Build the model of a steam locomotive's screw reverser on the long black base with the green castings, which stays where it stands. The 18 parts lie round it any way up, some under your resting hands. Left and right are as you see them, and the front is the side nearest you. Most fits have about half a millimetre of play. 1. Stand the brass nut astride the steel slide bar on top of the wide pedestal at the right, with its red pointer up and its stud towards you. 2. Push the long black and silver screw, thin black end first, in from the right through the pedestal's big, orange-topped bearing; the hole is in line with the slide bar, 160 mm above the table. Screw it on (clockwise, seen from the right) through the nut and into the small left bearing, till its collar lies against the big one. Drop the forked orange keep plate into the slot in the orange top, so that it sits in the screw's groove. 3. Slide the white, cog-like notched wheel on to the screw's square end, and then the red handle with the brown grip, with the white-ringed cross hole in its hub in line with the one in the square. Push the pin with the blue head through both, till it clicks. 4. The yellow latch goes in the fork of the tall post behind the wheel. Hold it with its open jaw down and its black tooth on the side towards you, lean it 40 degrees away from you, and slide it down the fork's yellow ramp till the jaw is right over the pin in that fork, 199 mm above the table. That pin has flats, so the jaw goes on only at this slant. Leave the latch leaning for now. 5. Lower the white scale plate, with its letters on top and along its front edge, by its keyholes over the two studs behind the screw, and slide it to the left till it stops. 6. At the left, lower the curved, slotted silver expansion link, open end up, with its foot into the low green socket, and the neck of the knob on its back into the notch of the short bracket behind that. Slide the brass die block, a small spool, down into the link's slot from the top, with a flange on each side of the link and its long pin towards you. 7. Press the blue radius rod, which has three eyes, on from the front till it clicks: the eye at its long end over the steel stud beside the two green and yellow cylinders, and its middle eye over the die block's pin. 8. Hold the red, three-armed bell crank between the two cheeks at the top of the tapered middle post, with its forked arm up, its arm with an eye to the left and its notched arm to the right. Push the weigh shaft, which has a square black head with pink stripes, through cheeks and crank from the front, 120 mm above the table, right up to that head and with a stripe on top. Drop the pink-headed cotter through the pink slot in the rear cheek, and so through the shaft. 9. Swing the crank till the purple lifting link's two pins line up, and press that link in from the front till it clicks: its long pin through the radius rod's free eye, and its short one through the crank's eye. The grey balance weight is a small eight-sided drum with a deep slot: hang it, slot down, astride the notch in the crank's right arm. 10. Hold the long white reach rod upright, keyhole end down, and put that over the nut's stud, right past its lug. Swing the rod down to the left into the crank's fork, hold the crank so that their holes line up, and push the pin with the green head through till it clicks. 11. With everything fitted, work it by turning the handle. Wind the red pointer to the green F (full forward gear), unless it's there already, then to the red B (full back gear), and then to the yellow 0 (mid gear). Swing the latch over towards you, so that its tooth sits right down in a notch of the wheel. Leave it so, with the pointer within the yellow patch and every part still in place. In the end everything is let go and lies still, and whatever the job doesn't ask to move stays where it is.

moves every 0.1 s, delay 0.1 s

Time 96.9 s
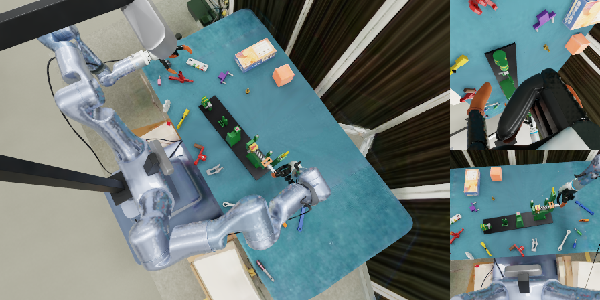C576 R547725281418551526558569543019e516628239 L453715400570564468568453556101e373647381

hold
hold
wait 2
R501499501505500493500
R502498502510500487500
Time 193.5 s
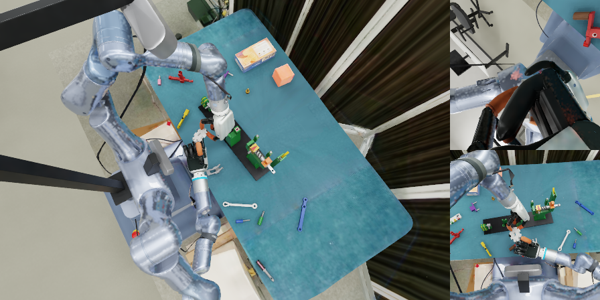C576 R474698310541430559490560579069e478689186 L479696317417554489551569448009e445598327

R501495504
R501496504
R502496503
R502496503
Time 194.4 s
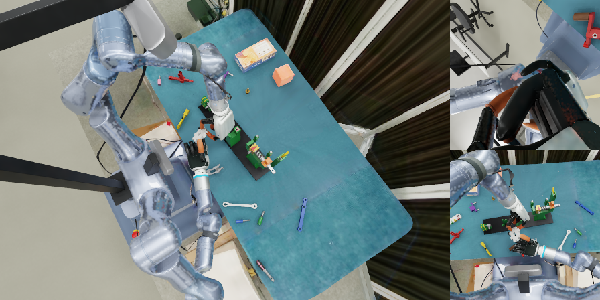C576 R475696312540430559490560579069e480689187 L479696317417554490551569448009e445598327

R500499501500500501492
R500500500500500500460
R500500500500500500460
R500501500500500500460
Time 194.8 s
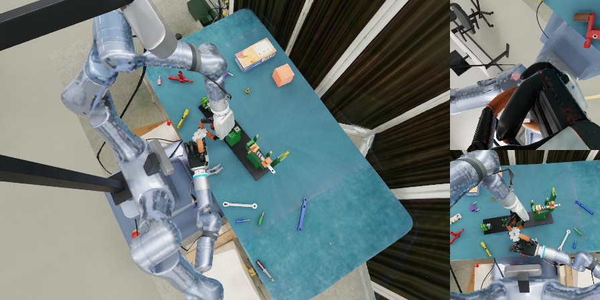C576 R475696312541430558490560579063e481689187 L479697318417554490551569448009e445598327

R500501500500500500460
R500501500500500500460
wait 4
L500500499500499500514
L500500499500500500514
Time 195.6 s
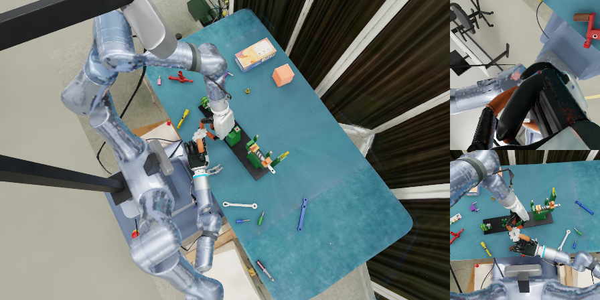C576 R476696312541430558490560579063e481689187 L479697318417554490551569448009e445598327

L500500499500500500509
L499501502
L500501503
L500501504
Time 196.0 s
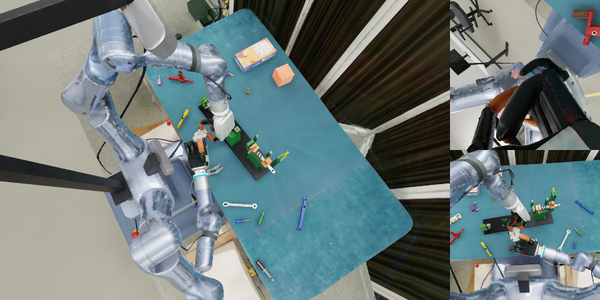C576 R476696312541430559490560579063e481689187 L479696316417554489551568448012e445598327

L500501504
L500501504
L500501504
L500501504
L500501503
L499500502
L500500502
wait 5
L505499504
L510498507
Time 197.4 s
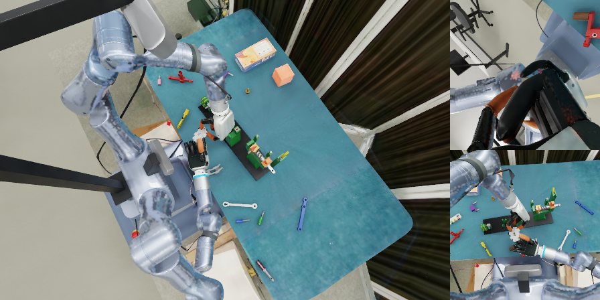C576 R476696312541430558490560579063e481689187 L479696317417554489551569448012e446599327

L510498508
L508499506
L506499505
L505499504
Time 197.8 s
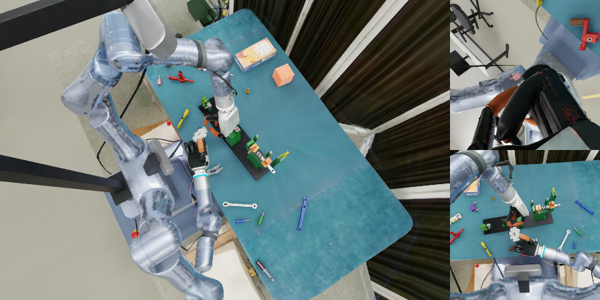C576 R476696312541430558490560579063e480689187 L483696320417554490551569448012e448601328

L505499504
L505500504
L505500504
L503500502
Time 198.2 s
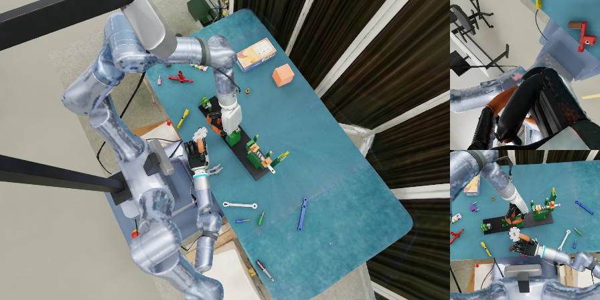C576 R476696312541430558490560579063e480689187 L486695322417554490551569448012e449603329

hold
hold
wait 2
R505498490498501499490 L496495509500499499500
R510496480497501497490 L493491518500498498500
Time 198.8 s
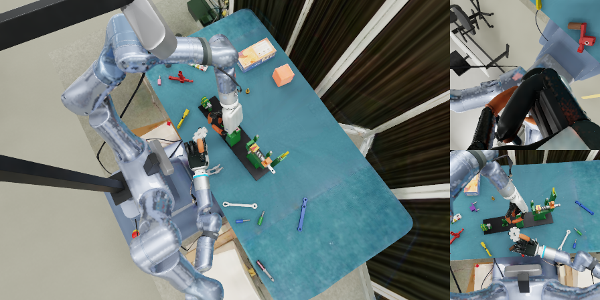C576 R476695311541430559490560579063e481687186 L486695323417554490551569448012e449603330

R519499475493502496490 L491487526500496497500
R524501473491503495490 L490485527499495496500
R524502475491503494490 L491486526499495495500
R526505477490503494490 L491486526500495495500
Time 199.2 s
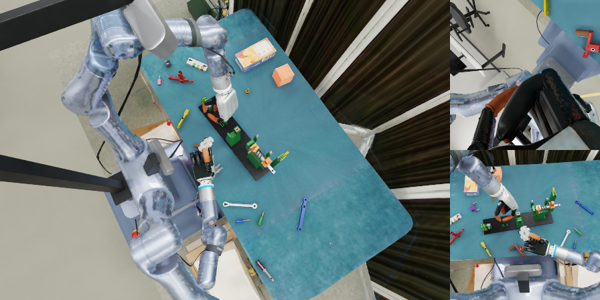C576 R482695301538433564496568573063e482676177 L482690333420558485557566451012e443598335

R528505478490503494490 L490484528500495495500
R529506478490503494490e499471488 L490484529499495494500
R517503487495502497490e496485493 L494490517499497496500
R516505488495501494490 L493490517500497497500
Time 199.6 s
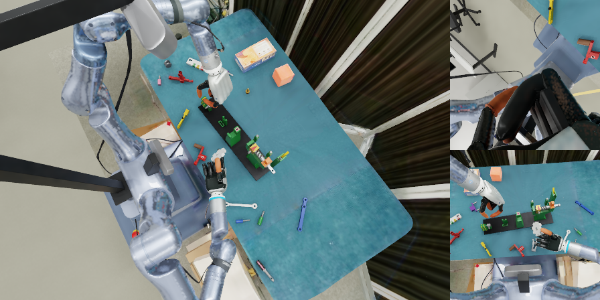C576 R493697293536440571504577563063e484663172 L478685344425563480564562454012e435593341

R526508485492502496490 L490487523499496496500
R534511482491503494490 L488485530499494495500
R519505490495502496490e501490498 L493491517500497497500
R520507491495502497490 L494491516500497497500
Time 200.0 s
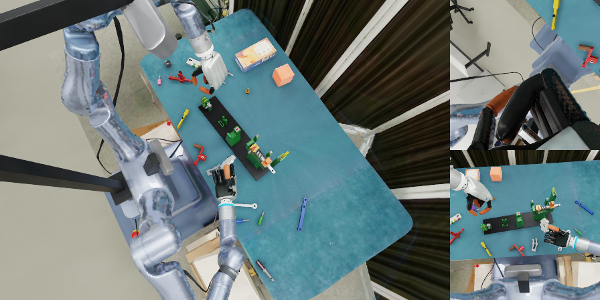C576 R502700287534445576510582556063e485656171 L475680353430567476570558458012e429591346

R526510488493502495490 L491487522499496495500
R534513486492503494490 L489484530499494494500
R520506493496501497490 L494490517500497496500
R520507494496501497490 L494490517500497496500
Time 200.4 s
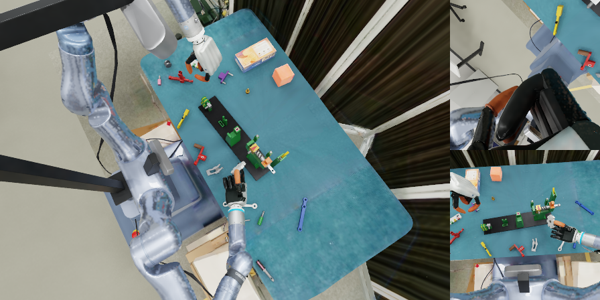C576 R511704282533450580517586548063e487652172 L471675362435571472575554461012e423590349

R527511492494502496490 L491487523499496495500
R535514488492503495490 L490484530500494495500
R520508493495501497490 L495490516500497497500
R519509495496501497490 L495491514499498497500
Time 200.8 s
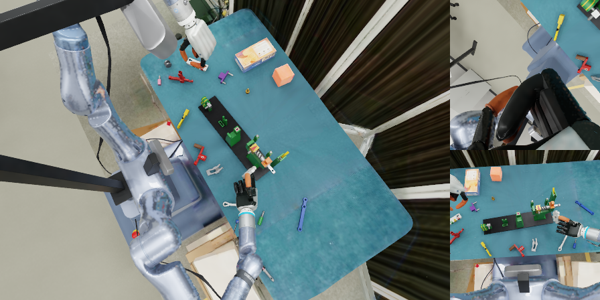C576 R521708279533454583522589540063e491649174 L468671371440574469580550465012e419590353

R526513494494501497490 L493489519499497496500
R534515492493502496490 L491487525500496495500
R532515493494502496490e510505508 L493489519500498497500
R532516494494502496490e509508508 L495491514500499498500
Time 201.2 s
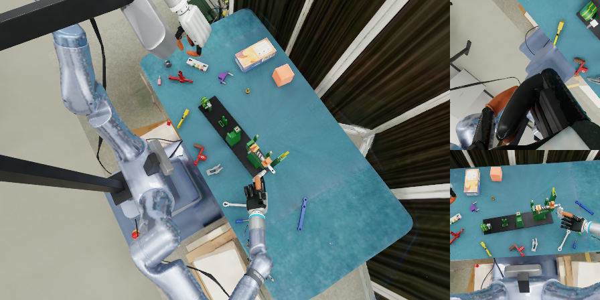C576 R532714276533460586527591532063e495649177 L464667379445576466583546468012e417591356

R530515495494501495490 L497493510
R519508498497501497490 L499496506
R516508499498500499490
R518510500
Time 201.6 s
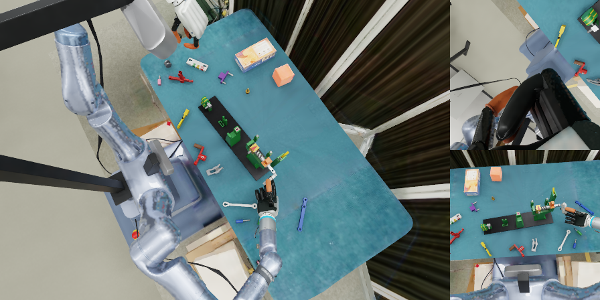C576 R542719274532464588531591526063e499651180 L463664383446577466584545469012e417593358

R519510500499501499490
R513508501
R511507500499500499490
R508504500
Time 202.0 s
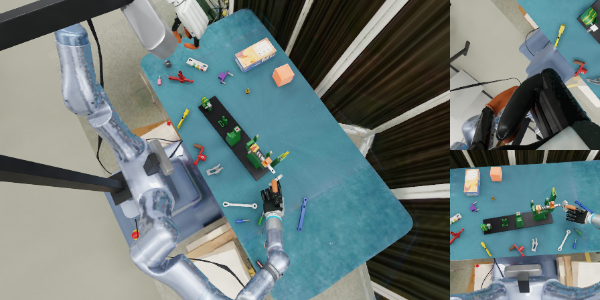C576 R548723273533465588532592524063e502654183 L463664383446577466584545469013e417593358

R503502503
R501502506
R501503507
R500502508
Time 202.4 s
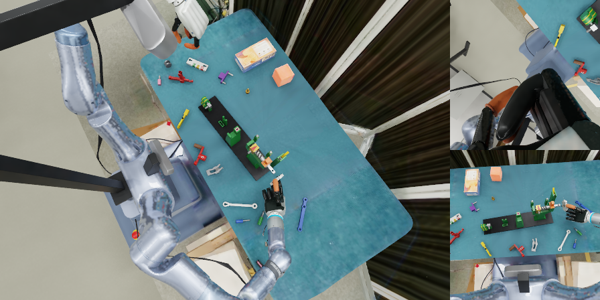C576 R550724275532466588532592524063e503655185 L463664383446577466584544468013e417593358

R499502508
R499501507
R500501503
hold
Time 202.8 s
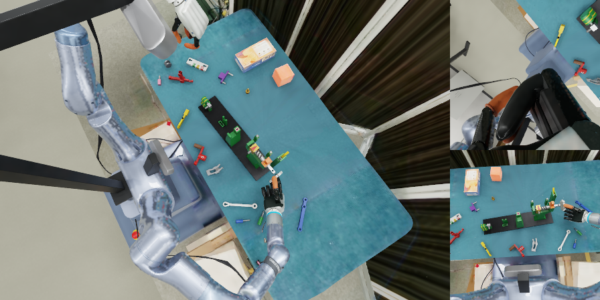C576 R549725277532466588532592524063e503656186 L463664383446577466584544468013e417593358

hold
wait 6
R499499503499501499490
R498499505498501499490
R496499504
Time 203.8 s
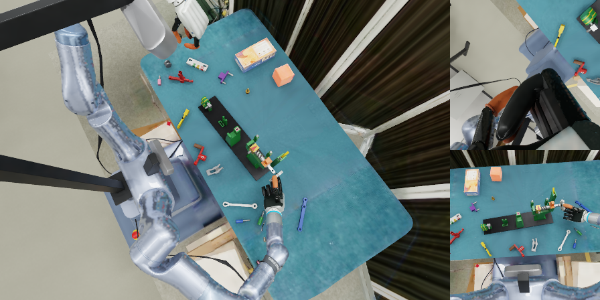C576 R549725278533466588533592523063e504655186 L463664383446577466584544468013e417593358

R498500502
R498500502
R497500502
R497500502
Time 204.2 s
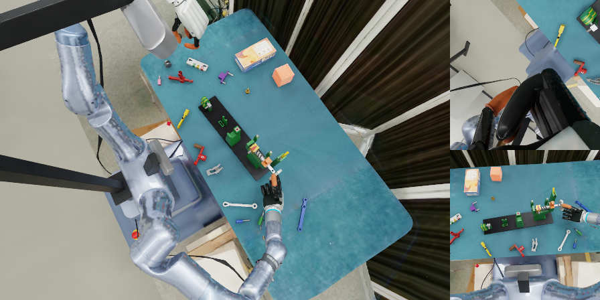C576 R548725279533467588534592522063e504654186 L463664383446577466584544468013e417593358

R497500502
R496500503
R495500504
R494500506
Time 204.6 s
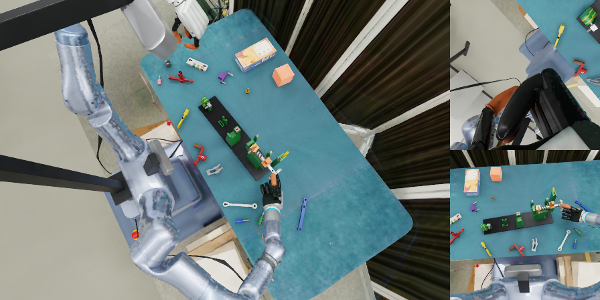C576 R548725280533467588534592522063e504654186 L463664383446577466584544468013e417593358

R500500500500500500490
R500500500
hold
hold
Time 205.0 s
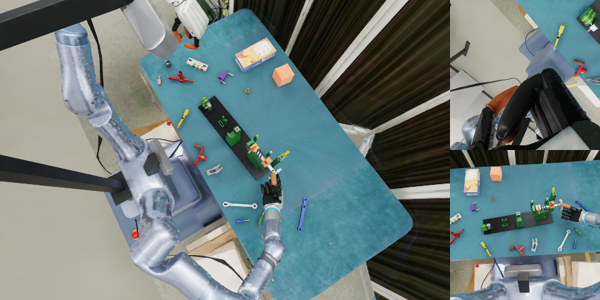C576 R548725280533467588534591521063e504654186 L463664383446577466584544468013e417593358

hold
R497500500
R495500499
R495500500
R496501501
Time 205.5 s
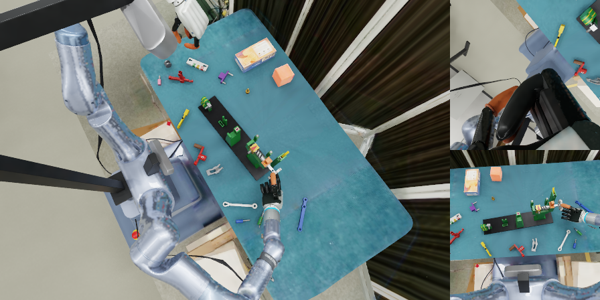C576 R548724280534466588535591522063e504654186 L463664383446577466584544468013e417593358

R500500500
hold
hold
hold
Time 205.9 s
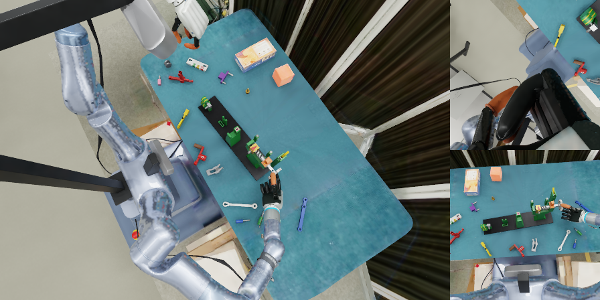C576 R548724280534467588534591521063e504654186 L463664383446577466584544468013e417593358

hold
R499500498
R500501496
R499501497
R500501498
hold
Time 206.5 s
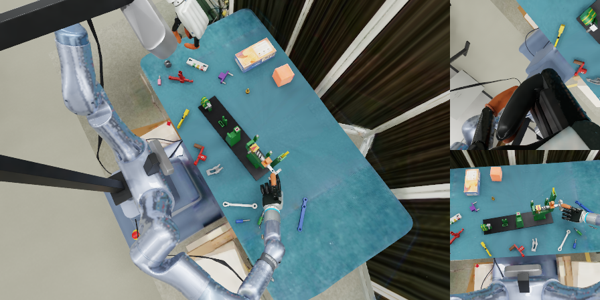C576 R548725280533467588534591522063e504653186 L463664383446577466584544468013e417593358

hold
R499499500497500505490
R499498501494500509490
R499498501495499505490
hold
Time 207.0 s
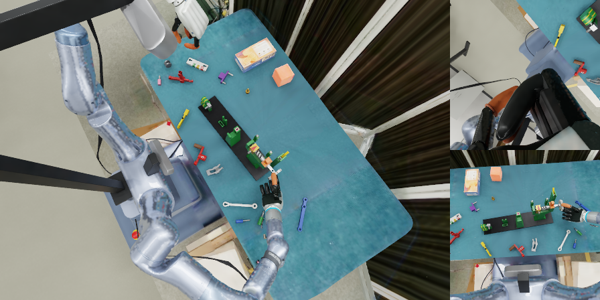C576 R548724280536474589527595517063e507649188 L463664383446577466584544468013e417593358

hold
hold
hold
R499499502
R498499503
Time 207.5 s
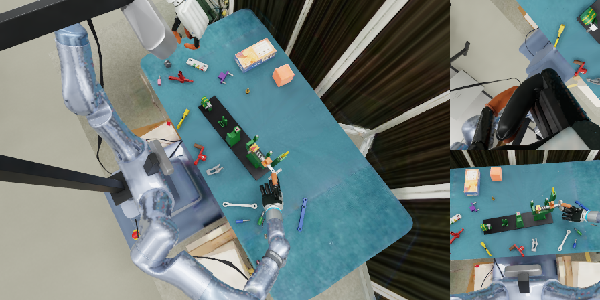C576 R548724280536475590527595516063e507648189 L463664383446577466584544468013e417593358

R497500504
R495500505
R494499506
R494499506
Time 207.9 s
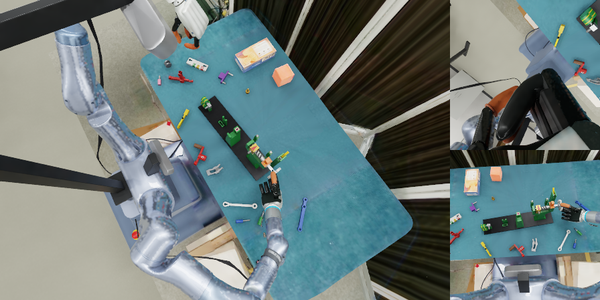C576 R547724281537475590527595516063e507648189 L463664383446577466584544468013e417593358

R500500500500500500490
R500500500
R500500501
hold
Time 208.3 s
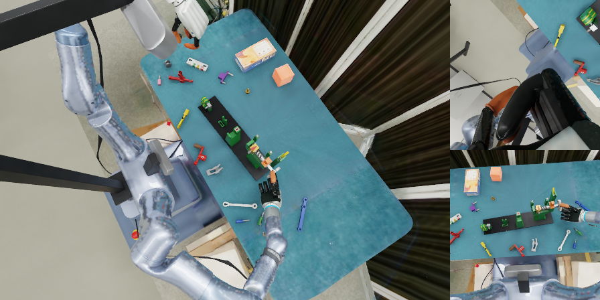C576 R547724281536475590527595516063e508647190 L463664383446577466584544468013e417593358

R500499501
R500499502500499499490
R500499503
R499499502
R499500502
R499500503
R498499504
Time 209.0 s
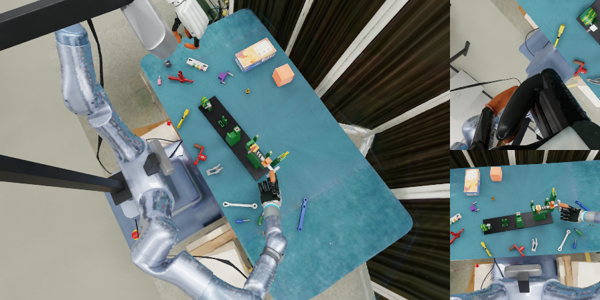C576 R546724282536475590527595516063e508647190 L463664383446577466584544468013e417593358

R498499505
R497499505
R497499506
R497499506
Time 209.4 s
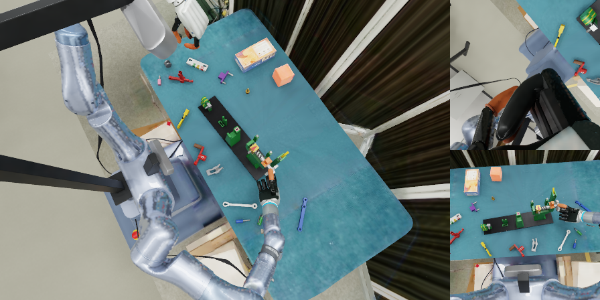C576 R545724284536475590527595516063e508647191 L463664383446577466584544468013e417593358

R497499506
R497499505
R498499504
R499499503
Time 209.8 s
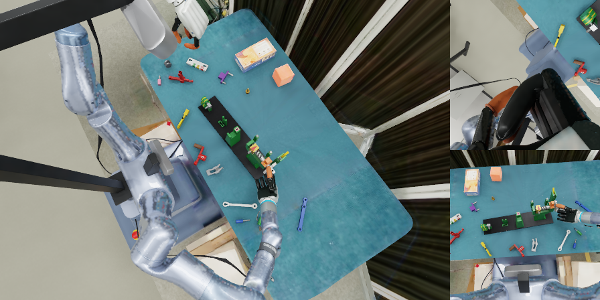C576 R543724286536475590527595516063e509646191 L463664383446577466584544468013e417593358

R499499503
R499499503
R499499503
R499499502
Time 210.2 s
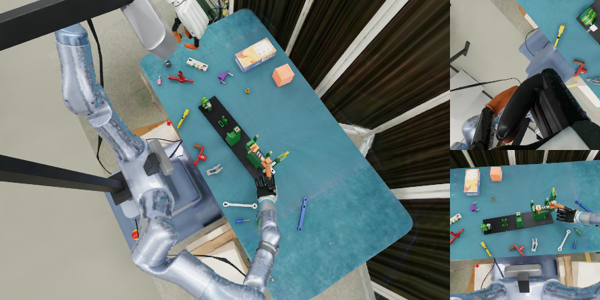C576 R543724287536475590527595516063e509646192 L463664383446577466584544468013e417593358

R499499502
R499499502
R499499502
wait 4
R500500500
hold
hold
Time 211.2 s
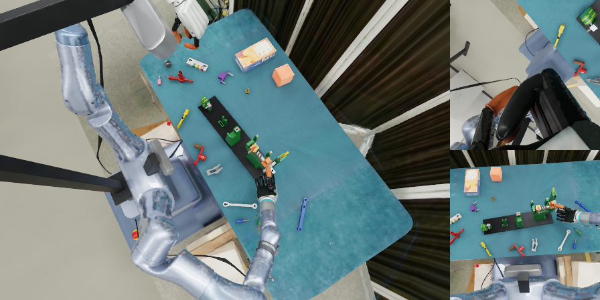C576 R543724287536475590527595515063e509646192 L463664383446577466584544468013e417593358

hold
R500500500500500500514
R500500500500500500514
R500500500500500500511
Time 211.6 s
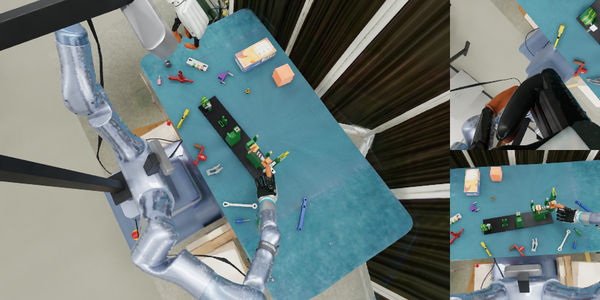C576 R543724287536475590527595516063e509646192 L463664383446577466584544468013e417593358

R500500500500500500505
hold
hold
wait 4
R506499491 L501508492499501499506
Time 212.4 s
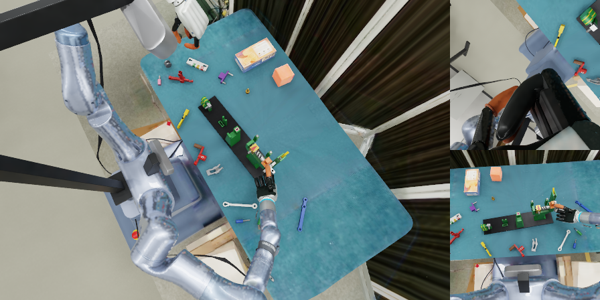C576 R542724287536475590527595516065e509646192 L463664383446577466584544468013e417593358

R511499482 L502517485499502499506
R513490475499501498500 L502521480499507497508
R511481473498500496500 L502522480499511495507
R508482479498500497500 L502516483498508495505
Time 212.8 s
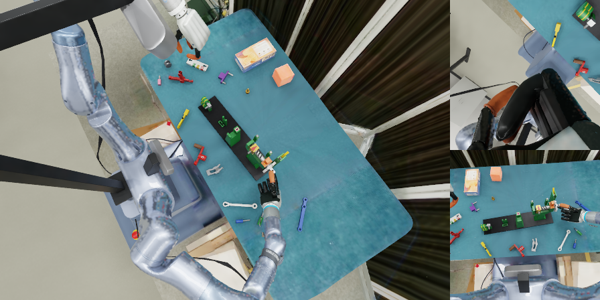C576 R546721280534475591530594515066e507644188 L464672377446579470582541461019e415591357

R505480481497499496500 L502515485498508495507
R501474480496498493500 L503517484499510495506
R504473479496499492500 L502517483498510496500
R503474479496498492500e482479488 L502518483498510495507
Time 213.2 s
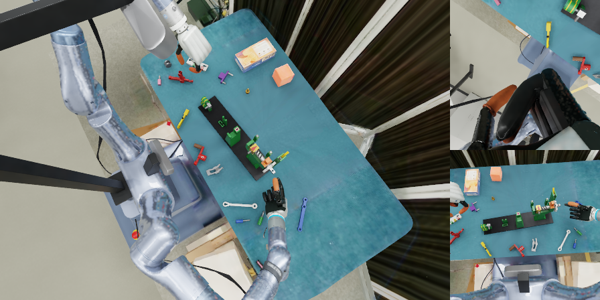C576 R547712272530476592537592511066e502635184 L465679370448582477578535448023e414592358

R503472478496498491500e480479488 L502520482498510495507
R502474478496498492500 L502518482498509496500
R503474478496498492500 L502518482498510496507
R502472479496498492500 L502520482498511495506
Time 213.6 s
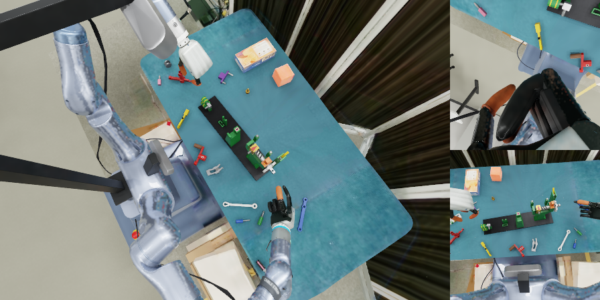C576 R548701263524478595548587508066e495626180 L466686363451586483571528435029e416594360

R502474480496499493500 L502519483497510496500
R502474480496499493500 L502518483497510496500
R502472478496499492500 L502519481498511496500
R502474479496499492500 L501519481498510496500
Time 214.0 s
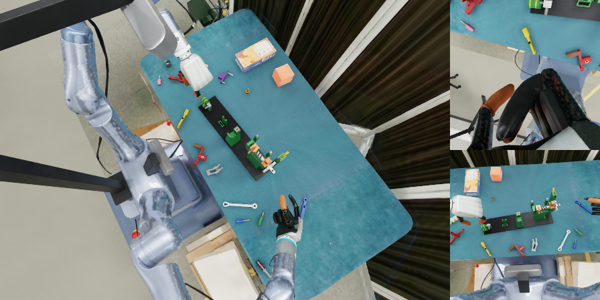C576 R549689255518482597558581505066e487617179 L467694356456589489561521424031e419597363

R502474480496499493500 L502520481498511495500
R502472479496498493500 L502523479498512495500
R503479483498499495500e486495497 L501518483498509497500
R502484487499501498500e490499496 L501519482498510496500
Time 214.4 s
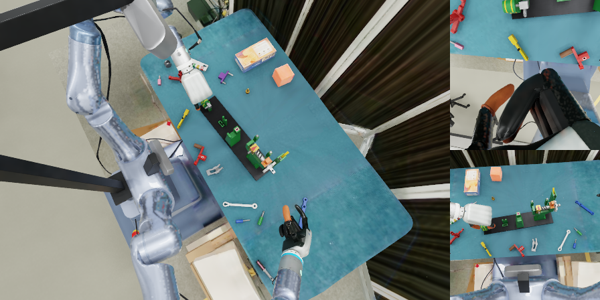C576 R550678247513485598567574502066e479611179 L468703349461592495548515414031e424602366

R500486487499500499500 L503524478498514494500
R502490491 L500517483498509497500
R501496496 L501517484498509497500
L502523480498514494500
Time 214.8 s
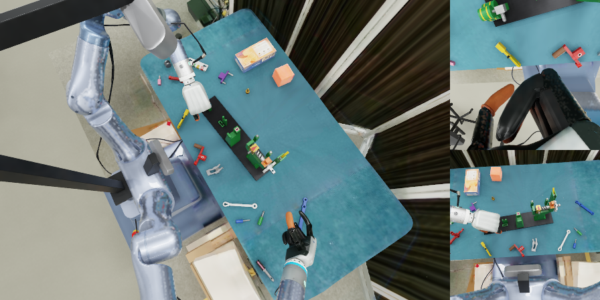C576 R550674244513486598568573502066e476610178 L469710341468595498535510407031e429608369

L500517484498510497500
L500517484498509497500
L503523480499514494500
L500518484499510497500
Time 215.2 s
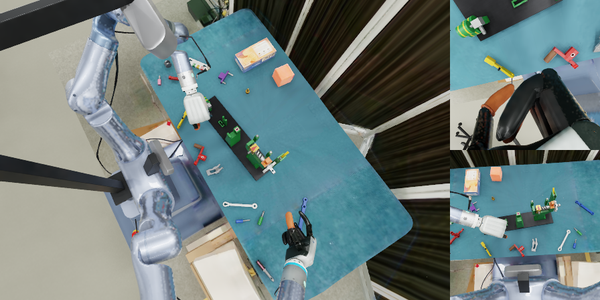C576 R550674243513486598568573501066e476610178 L471718334475597501519506402031e434616370

L501518484498510496500
L503523480498514493500
L499517484499510497500
L500517484499509497500
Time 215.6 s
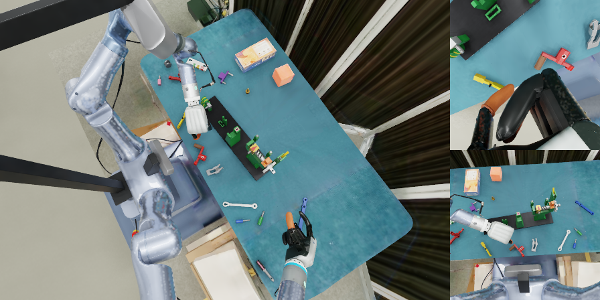C576 R550674243513486598568573501066e476610178 L471726327483598503503503400031e440625371

L503523480499514494500
L500517484498510496500
L500517484498510496500
L503523480499514494500
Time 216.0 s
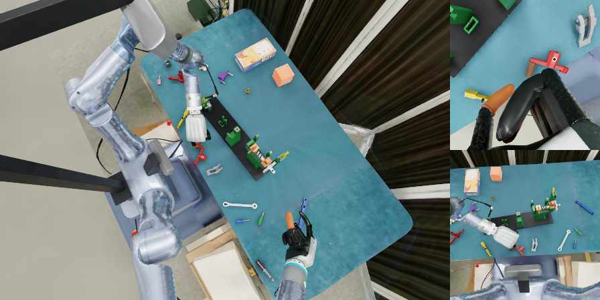C576 R550674243513486598568573501066e476610178 L472733321490599503488502401031e445633369

L500517483499510497500
L501517483498510496500
L503523480498513494500
L500519481499510496500
